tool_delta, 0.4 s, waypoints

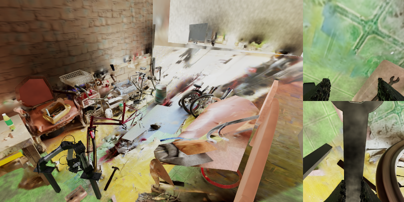R -802 1605 1044, -6 99 -11, -38 8 92, 18. L -1018 1831 1146, 0 100 -1, 98 0 -22, 52. Camera 2013, 0 53 85, 100 0 0

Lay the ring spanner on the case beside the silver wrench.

R545513570492502488482 L500500500500500500501
